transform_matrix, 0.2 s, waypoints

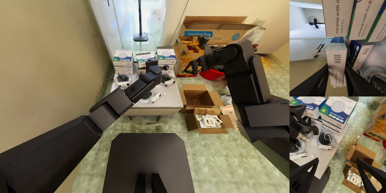R 585 -237 161, 49 29 -82, 50 -87 0, 99. L 697 1 98, 95 22 -21, -21 -5 -98, 37. Base. Camera 221 27 463, 51 0 -86, 0 -100 0
right matrix: 0.713 0.497 0.495 0.585 0.405 -0.868 0.288 -0.237 0.572 -0.005 -0.820 0.161; gripper: 0.099
left matrix: 0.222 -0.207 0.953 0.697 -0.975 -0.047 0.217 0.001 0.000 -0.977 -0.212 0.098; gripper: 0.037
base: 0.000 0.000 0.000

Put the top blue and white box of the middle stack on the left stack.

right matrix: 0.718 0.493 0.492 0.585 0.408 -0.870 0.276 -0.241 0.564 0.003 -0.826 0.157
left matrix: 0.151 -0.167 0.974 0.694 -0.989 -0.019 0.150 0.006 -0.006 -0.986 -0.168 0.121; gripper: 0.035
